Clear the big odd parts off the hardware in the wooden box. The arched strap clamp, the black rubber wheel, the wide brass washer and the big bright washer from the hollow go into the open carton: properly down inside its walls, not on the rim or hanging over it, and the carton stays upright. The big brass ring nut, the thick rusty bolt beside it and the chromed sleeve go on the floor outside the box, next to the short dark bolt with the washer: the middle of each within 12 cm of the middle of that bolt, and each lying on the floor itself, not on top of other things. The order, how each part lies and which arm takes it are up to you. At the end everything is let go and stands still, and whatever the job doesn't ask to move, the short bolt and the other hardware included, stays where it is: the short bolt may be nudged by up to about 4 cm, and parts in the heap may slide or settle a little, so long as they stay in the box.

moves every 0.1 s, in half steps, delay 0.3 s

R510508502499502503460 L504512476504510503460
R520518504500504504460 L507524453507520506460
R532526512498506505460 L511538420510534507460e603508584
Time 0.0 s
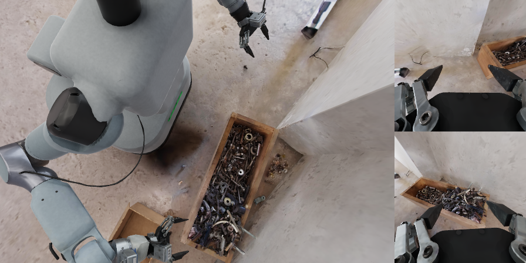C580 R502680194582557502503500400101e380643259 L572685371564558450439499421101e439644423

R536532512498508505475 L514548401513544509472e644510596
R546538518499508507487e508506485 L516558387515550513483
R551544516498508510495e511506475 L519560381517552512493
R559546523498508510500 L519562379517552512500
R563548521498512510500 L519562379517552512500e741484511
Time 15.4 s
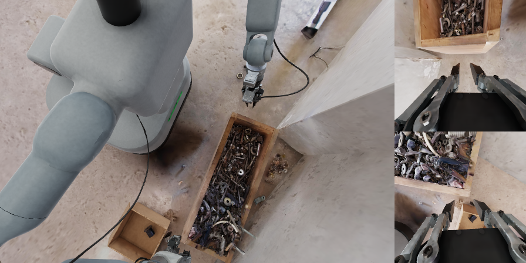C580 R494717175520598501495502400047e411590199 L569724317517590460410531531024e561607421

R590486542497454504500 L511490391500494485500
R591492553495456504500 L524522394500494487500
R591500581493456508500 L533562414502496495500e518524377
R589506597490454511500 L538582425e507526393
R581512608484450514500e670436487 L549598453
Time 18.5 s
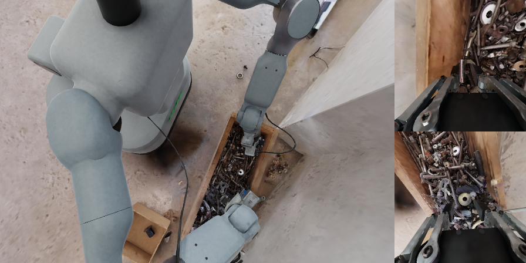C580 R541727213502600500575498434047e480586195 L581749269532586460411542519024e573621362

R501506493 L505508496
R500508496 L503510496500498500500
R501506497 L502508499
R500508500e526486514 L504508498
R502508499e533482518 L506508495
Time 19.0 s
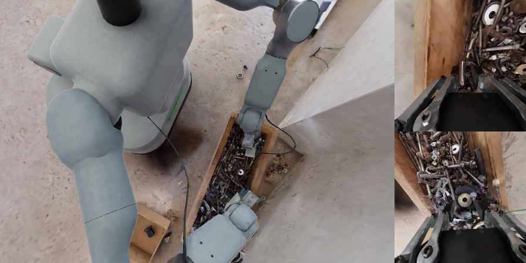C580 R541729213502600500575498434047e485584197 L581750268532586460411542519024e572621360

R501504493 L505508496
R501500493 L505510496
R502498499 L503510496
Re522484514 L504508498
Re522484514 L501506502
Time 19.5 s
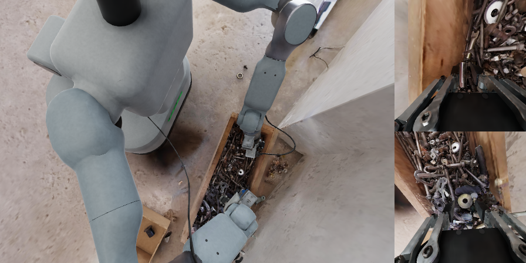C580 R541731213502600500575498434047e489582199 L582752267532586460411542518024e572622359

R502498495 L501506502
hold
hold
hold
R500500500500500500473 L498502501500500500483
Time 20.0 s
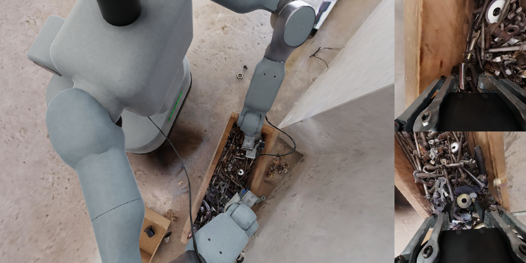C580 R541731213502600499575498434047e490580200 L583752266532586460411542518024e571623359

R502498499500500500473 L498500501500500500483
R502498499500500500481 L495502503501500502489
R499500503500500500485 L494502501501500502490
R498500501500500500485 L494502501501500502490
R500500500500500500485 L494502501501500502490
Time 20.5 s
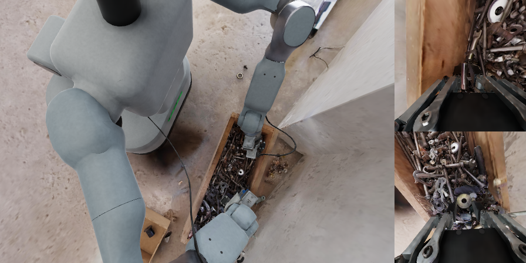C580 R541731213502600500575498434036e491580200 L584752266533585460411543518018e571623359

R500496500 L492498502
R500492500 L492496502
R500488500 L488488503
R497486499e511476510 L486482502
R497472499e508464512 L480464505
R499460498 L476450505
R500452500 L469430505
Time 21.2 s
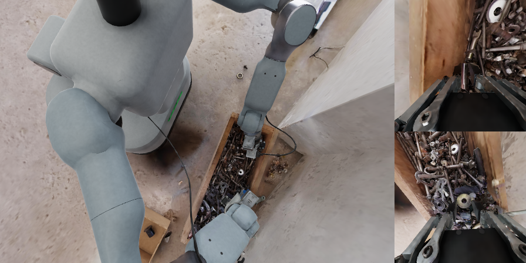C580 R541729213502600500575498434036e490577201 L583750267533586460411542518018e572621360

R496450502 L474414506
R498468501 L479414503
R497490499e514478516 L478424501
R495502498e518486516 L491456500e507462501
R498500496 L503480496e503476492
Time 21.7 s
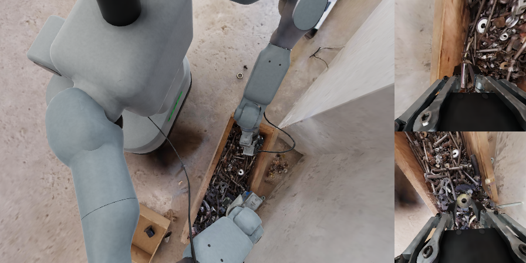C580 R542718213503600500575498434036e489570202 L575735270532586461411541518018e575614364

L510492498
L507494497
L509494496
L509494496
L505496497
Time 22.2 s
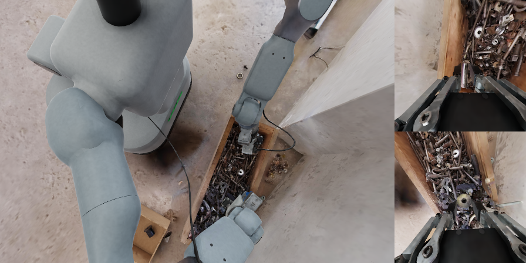C580 R541718213502600500575498434036e491567204 L573730270531586460411541518018e576609366

L504496498
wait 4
R499474498 L501476502
R496450497 L501452502
R476426487501502502490 L506426522
R451416481503502505490 L504414542499500503490e509406538
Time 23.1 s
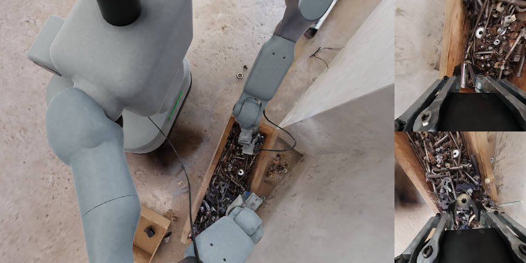C580 R541717213502600500575498434036e489565204 L573728270532586460411542519018e576605367

R415458464509508515490e451458499 L508448583502500510490e503406558
R389504455514510525490e472492493 L513486613505502511490
R375536444512512525490 L518526637508498512490
R383544444511512524490 L510538630506498513490
R379552448511510524490 L510544630506498513490
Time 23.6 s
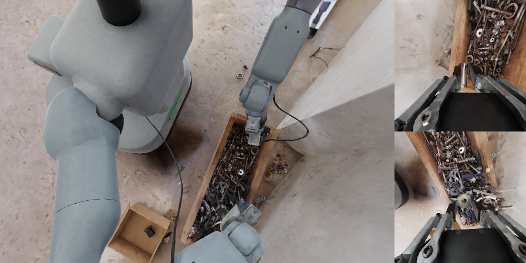C580 R525704207492599506572510432036e479557203 L576714285528588461409537519018e577591379

R382552445510510522490 L514544630506498513490e480484575
R380552446511512524490e470564468 L514544630505498511490
R383554444511510524490e469574466 L519542630507498510490
R389558446509510520490 L517544631508498512490
R391558445507508519490 L521542629505498511490e464510583
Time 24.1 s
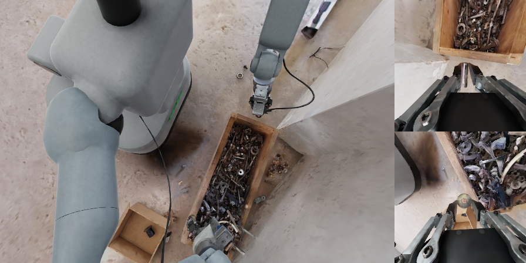C580 R495716194473595518562531428036e475566198 L579724316518592464406527521018e573586401

R387560442492500506490 L521544631505496511490e460518585
R388562440479492492490e406526478 L520546632505496511490
R385562456480490490490e382526480 L518544628507498510490
R395564463481492487490 L520544634507496510490
R399566459478490486490 L521542631505498511490e466524551
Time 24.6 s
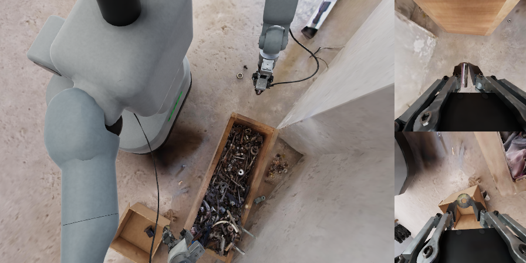C580 R467732179466593515559533427036e466580192 L582735348508594468404516522018e565587418

R390568458479490488490 L521546636507498510490e467532548
R387568460480490490490e410548502 L519570612506496508490
R386568454478490490490e423554505 L517592589505496506490
R403570457480494490490 L507608554
R421572462483492492490 L505612529e515592462
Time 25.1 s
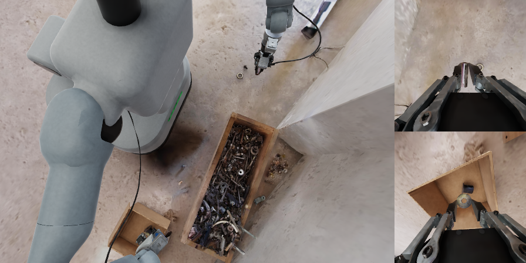C580 R441749167478597492570510429036e446589190 L586747378499596472403506522018e560594426

R448568478490494498490 L500590509e506582471
R472564493 L502570510
R496550495 L505550506
R496536495 L502536504
R493516494e497520504 L503518505500500500514
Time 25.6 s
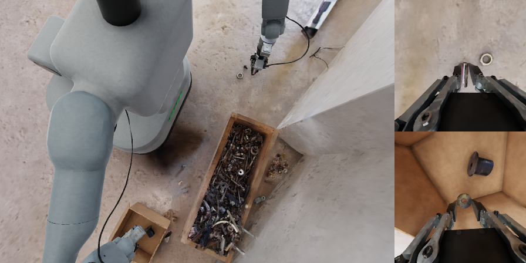C580 R426767160485597480573497432036e444603190 L586770385497596473402503521018e564610419

R496504495e492506502 L501506502500500500514
R496500495 L501502502500500500511
R495500498
R496500500
hold
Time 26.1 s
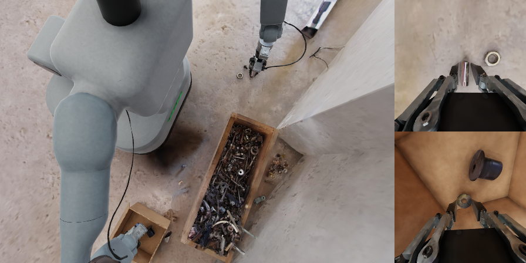C580 R426771159485597480574497432036e448610191 L587775385498596473402503521030e564616416

hold
hold
hold
hold
hold
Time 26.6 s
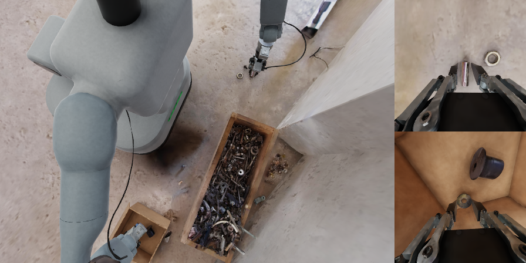C580 R425771160485597480574497432036e448610191 L586775385497596473402503521030e564616416

R500500500500500500514
R500500500500500500513
R500500500500500500511
hold
hold
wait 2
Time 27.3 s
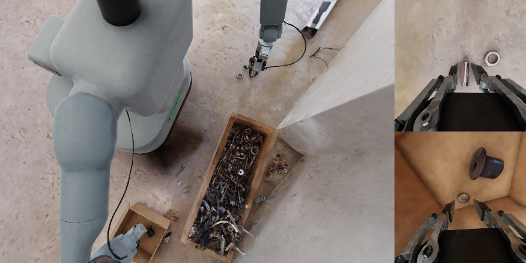C580 R425771160485597480574497432048e446608191 L586775385497596473402503521030e564615416

R499474498 L499482498
R497450499 L499462498
R504418503 L496444486500500500493
R516398510 L490436474502500499493
R545402516504504494484e262460576 L480438439502500499495
R555436519502506490484e310504575 L484464452e492478517
R579418505499508487489e360512574 L479464441e492486515
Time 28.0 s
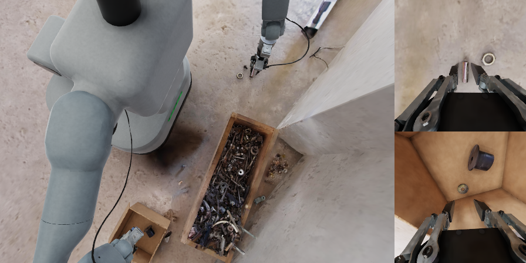C580 R423755158482596479575499433048e432598193 L586765383498597474402504521025e563609419

R608412505500506487500 L479456435503496501500
R629420511501508484500 L472444403502498499500
R636436516504506485500 L473442395
R637446516504506485500 L471442399500502500500e504490494
R639448515502506486500e544488471 L472444403502500499500e507496490
